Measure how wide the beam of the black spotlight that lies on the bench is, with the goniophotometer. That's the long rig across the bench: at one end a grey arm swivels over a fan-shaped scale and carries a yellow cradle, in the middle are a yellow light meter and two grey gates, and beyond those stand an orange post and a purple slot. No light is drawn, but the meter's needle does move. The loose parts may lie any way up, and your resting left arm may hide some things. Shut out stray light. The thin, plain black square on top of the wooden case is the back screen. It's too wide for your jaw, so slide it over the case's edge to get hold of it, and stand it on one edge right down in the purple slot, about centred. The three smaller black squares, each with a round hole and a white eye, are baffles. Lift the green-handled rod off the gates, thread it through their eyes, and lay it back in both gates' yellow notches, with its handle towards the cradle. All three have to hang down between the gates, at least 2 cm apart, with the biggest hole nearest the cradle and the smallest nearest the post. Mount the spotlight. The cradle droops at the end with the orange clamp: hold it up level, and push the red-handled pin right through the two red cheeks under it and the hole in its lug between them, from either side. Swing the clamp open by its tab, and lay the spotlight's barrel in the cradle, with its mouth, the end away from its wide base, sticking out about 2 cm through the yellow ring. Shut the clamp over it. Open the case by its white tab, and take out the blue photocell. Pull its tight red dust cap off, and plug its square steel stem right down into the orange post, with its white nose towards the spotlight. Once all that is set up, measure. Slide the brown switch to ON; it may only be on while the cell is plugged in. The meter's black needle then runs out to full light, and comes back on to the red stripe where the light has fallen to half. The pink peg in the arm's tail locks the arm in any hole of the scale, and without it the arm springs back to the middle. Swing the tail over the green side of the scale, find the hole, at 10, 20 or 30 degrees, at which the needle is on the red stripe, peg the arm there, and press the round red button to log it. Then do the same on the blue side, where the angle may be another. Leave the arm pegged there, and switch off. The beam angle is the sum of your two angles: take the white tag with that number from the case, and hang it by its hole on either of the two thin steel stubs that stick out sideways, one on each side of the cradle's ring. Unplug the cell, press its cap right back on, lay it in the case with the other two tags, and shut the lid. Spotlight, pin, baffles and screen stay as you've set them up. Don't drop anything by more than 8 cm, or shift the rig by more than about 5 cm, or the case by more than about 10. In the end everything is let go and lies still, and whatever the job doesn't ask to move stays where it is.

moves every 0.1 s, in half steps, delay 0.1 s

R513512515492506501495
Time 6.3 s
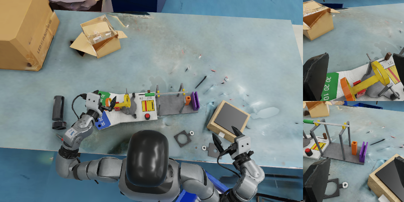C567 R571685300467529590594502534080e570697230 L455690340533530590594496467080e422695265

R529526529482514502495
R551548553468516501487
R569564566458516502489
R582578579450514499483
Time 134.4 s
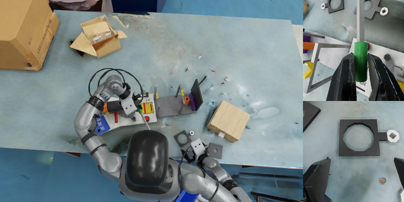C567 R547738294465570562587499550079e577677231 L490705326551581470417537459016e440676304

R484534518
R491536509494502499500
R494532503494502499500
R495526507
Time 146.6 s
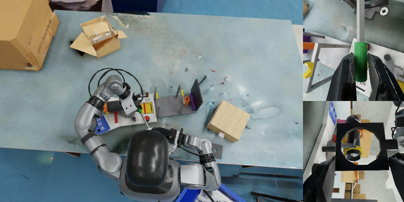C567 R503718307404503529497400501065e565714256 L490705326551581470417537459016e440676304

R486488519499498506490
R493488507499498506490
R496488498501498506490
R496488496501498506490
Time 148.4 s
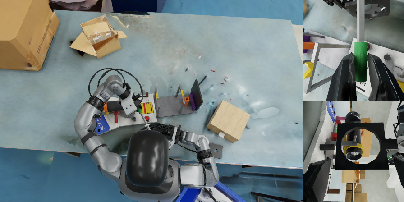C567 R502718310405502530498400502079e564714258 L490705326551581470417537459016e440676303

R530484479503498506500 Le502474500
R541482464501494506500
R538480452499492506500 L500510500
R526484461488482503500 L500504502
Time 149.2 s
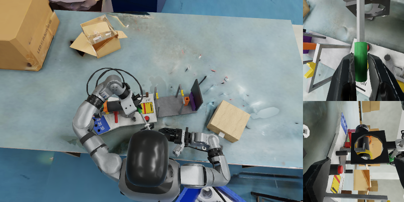C567 R512721302402517509485403519079e574704263 L489701326555578471420540456016e438672302

R526522496439478468500 L498416482480482456490
R528524499440494460500 L500402482480480454490
R529524505443508455500 L502392482481480452490
R524524502446522457500 L506390483482476456490
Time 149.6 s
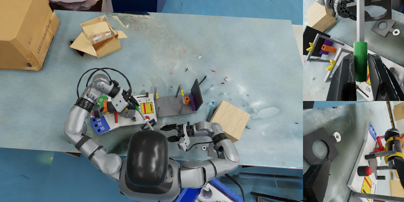C567 R518727302411544492457423548079e578691273 L487686323576558472438553442016e433668296

R514518501450530459500 L509388485484474457490
R506516501452540460500 L515392491485474467490
R500514500454546462500 L518398496486472475490
R492514497457552468500 L525420508489470493490
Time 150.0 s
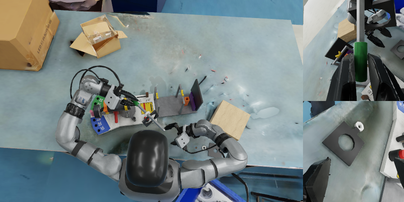C567 R521731301424565493454454576079e581683273 L489666321590539482460559430016e429664290

R487514495459556470500 L530440517491470507490
R483514492459556474500 L535478531495474527490
R483516490460558476500 L538508541496474539490
R481516488464552481500 L533542555499476548490
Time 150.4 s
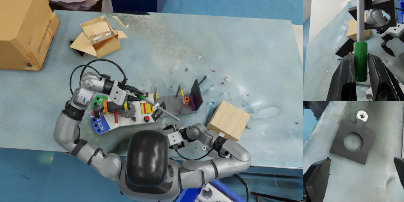C567 R519735299436577499478483596079e581680273 L496658323587548493464554424016e433659291

R481514488470546485500 L528564562501478552490
R485508491479534490500 L522586564501484550490
R490504497485526493500 L518592561502488546490
R492496503494514499500 L511590555501494536490
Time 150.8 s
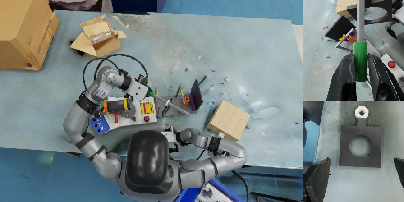C567 R517738296443582500500500600079e580683276 L502671331569572499454543422016e441655298

R493492507500506502500 L507588552501496530490
R493490509 L500568542500496520490
R493490511 L499550532501498514490
R493490509 L498526522503498508490
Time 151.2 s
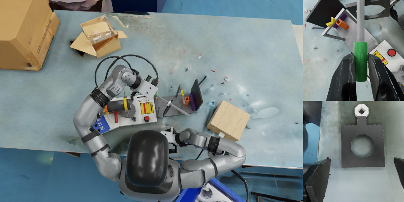C567 R516738296443582501503501600079e580683276 L504683337558581497448535422016e446657303

R495490509 L497514514
R495490509 L495504511
R493490509 L497502508
R493490509 L497504508
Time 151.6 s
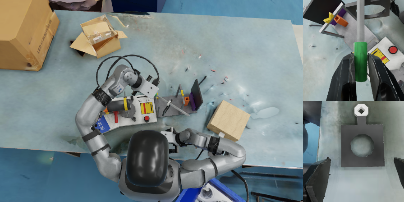C567 R517738296444583501503501600079e580683276 L504685337557582498447534422016e447657303

R493490509 L497502508
R493490509 L497502508
R493490509 L497502508
R493490509 L497502508
R493490509 L497504508
R493492507 L497502506
R495494507 L498502502
R496496504
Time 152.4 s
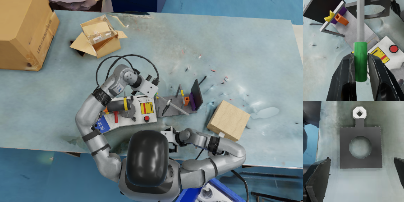C567 R516738297443582502503500600079e579684277 L504685338557582499448535422016e447657303

R498496502
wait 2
R490512501
R480528502
R478536500498498500500
R490536503
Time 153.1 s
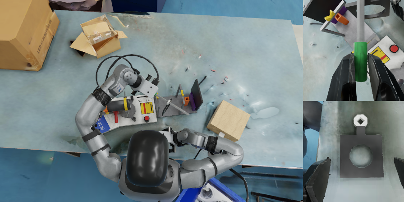C567 R512740296440580501502500600079e578687278 L504685338557582499448535422016e447657303

R494530503
R494528503
R498520502
R502512502
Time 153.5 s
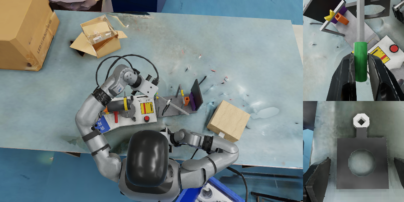C567 R510744297441581500502501600079e576690280 L504685338557582499448535422016e447657303

R504506500502502496460
R504504500502500498460
R502504498500500498460
R502504498500500498460
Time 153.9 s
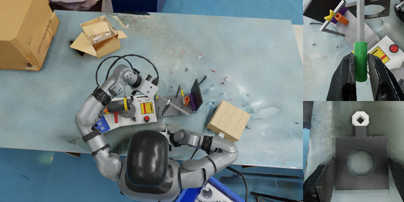C567 R510744297441581501502500600065e576691280 L504685338557582499448535422016e447657303

R502504498500500498460
R502504498
R504504498
R502504498
R502504498
R504504498
R504504498
R504504498
R502504498
R504504500
R504504498
R504482498500500500490
R504458500502502504490
R506446495508506521490
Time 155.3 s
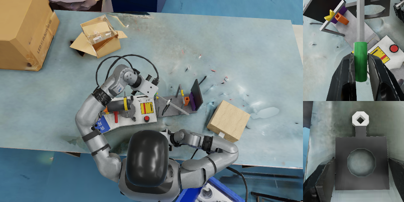C567 R511743297442582502503500600065e577690278 L504685338557582499448535422016e447657303

R502446496514510539490
R504446496524514558490
R502440502533516571490
R515440505537516577490
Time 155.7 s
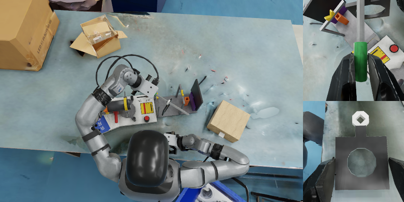C567 R515735294423562515515495599065e582685266 L504685338557582499448535422016e447657303

R521436508540514579490
R539440510535510577490
R553450507527508572490
R578458519512504559490
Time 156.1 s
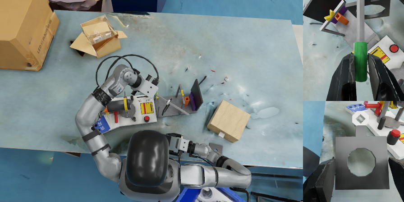C567 R519726295406517528526487596065e582689257 L504685338557582499448535422016e447657303

R597462529501502550490
R596452541498508544490
R591438552502518544490
R573416551509526553490
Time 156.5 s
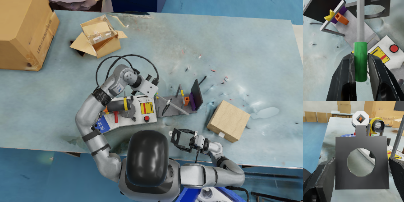C567 R534717301405489530531494595065e580695258 L504685338557582499448535422016e447657303

R561398552518534563490
R546404540520534560490
R533416529519530552490
R522438520516522539490
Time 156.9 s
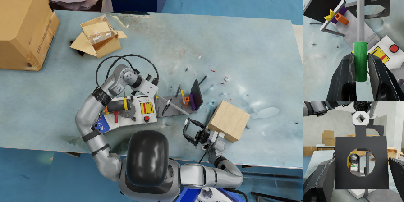C567 R541703308420457542547498588065e579697257 L504685338557582499448535422016e447657303

R517454514513516529490e486524481
R511476509507510513490e488520483
R504490502
R498496500
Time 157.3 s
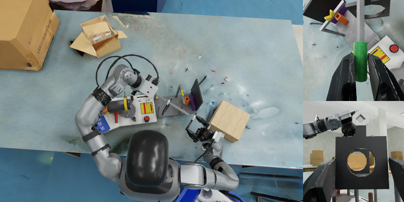C567 R544696310433442546556501583065e577701254 L504685338557582499448535422016e447657303

hold
hold
hold
hold
hold
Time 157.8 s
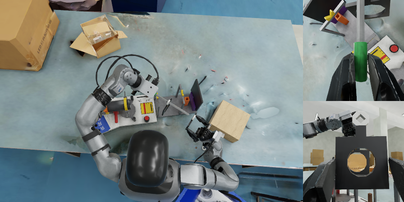C567 R544696310432442545556500583065e577701254 L504685338557582499448535422016e447657303

hold
hold
R491502507500500504490
R481504514501498506490
R483504512
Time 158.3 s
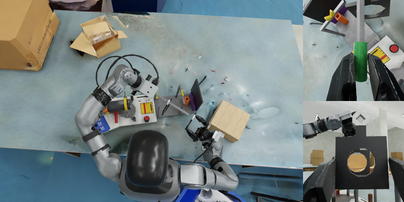C567 R543696311434440545556501583065e576702255 L504685338557582499448535422016e447657303

R490506505
R496504502
R498502500
hold
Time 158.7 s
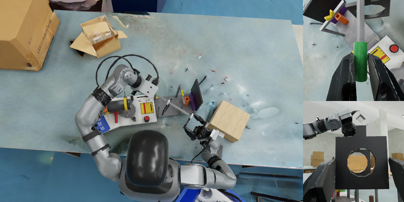C567 R542696312434440545555501583065e575703256 L504685338557582499448535422016e447657303

hold
R492500505
R485500507
R481500510
R481502510
R481500510
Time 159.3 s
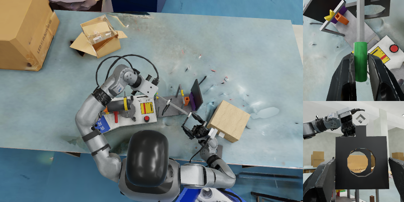C567 R539696314433440545555502584065e575704257 L504685338557582499448535422016e447657303

R481502512
R487500507
R492500503
hold
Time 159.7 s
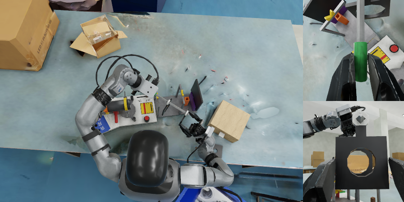C567 R537697315433441545555502584065e574705259 L504685338557582499448535422016e447657303

hold
hold
R483498510
R468498521
R456498526
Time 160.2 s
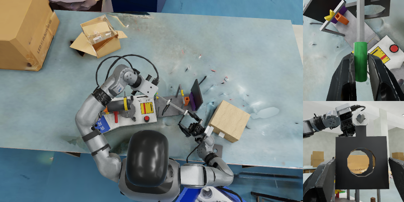C567 R534696317433440545555501584065e573706260 L504685338557582499448535422016e447657303

R454500528
R456500526
R458502524
R475502514
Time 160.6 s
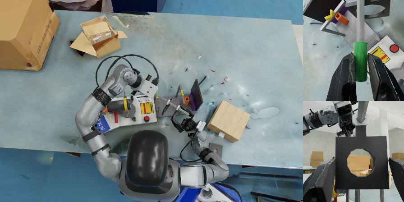C567 R527696322434440545555501583065e571708264 L504685338557582499448535422016e447657303

R486502505
R496502502
hold
hold
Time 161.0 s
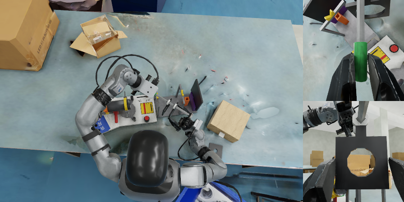C567 R526696322433441545555501583065e570709266 L504685338557582499448535422016e447657303

hold
hold
hold
hold
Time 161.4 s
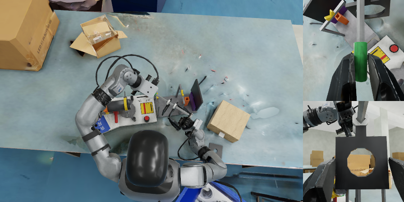C567 R525696322433441545555501584065e570709266 L504685338557582499448535422016e447657303

hold
R500498500500500500516
R500500500500500500516
R500500500500500500513
hold
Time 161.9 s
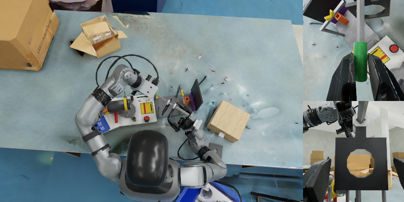C567 R525696322433441545555501584079e570709266 L504685338557582499448535422016e447657303

R515508491
R530518479
R553520469498504500500
R567514462500506498500
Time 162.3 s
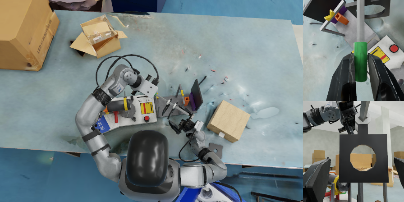C567 R529699319432442545554502584079e571707262 L504685338557583499448535422016e447657303

R577514444492518483500
R582516430485528469500
R579510418473530452500
R572504417469524447500
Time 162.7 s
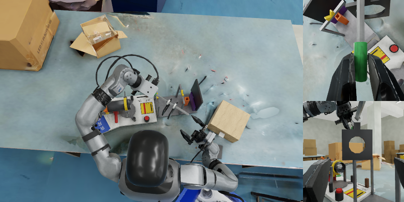C567 R544704307431461561566501575079e578695251 L504685338557583499448535422016e447657303

R565498425466514441500
R560500438464510443500e511362493
R555508449462502441500e501374528
R553512461462498441500
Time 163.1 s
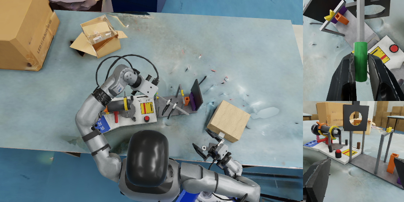C567 R554706295429501570570496571079e582674247 L504685338557583499448535422016e447657303

R551524471471490445500
R535510489480496460500
R538508494480496454500
R540516494468492443500e467432407
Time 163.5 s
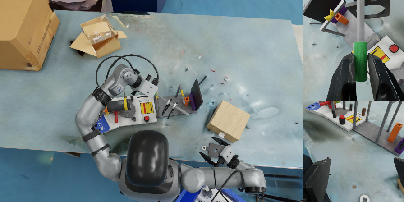C567 R562712288432536563566494575079e580660251 L504685338557583499448535422016e447657303

R544522500459480426500e461426423
R541534508456472422500
R544550502455472426500
R552556497457478428500
